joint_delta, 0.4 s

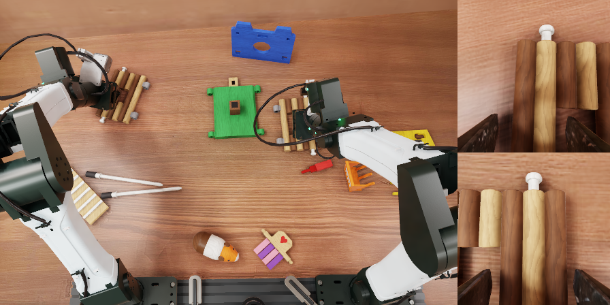R joints 15 105 52 -8 8 10, 398 -167 20, 51 2 -86, 3 -100 0, 60. L joints 17 128 81 -14 19 28, 499 349 19, 55 -16 -82, -27 -96 0, 52. Camera 50 10 786, 33 3 -94, -1 -100 -4

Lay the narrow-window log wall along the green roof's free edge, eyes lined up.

R500500498500500500458 L500498494509502500457
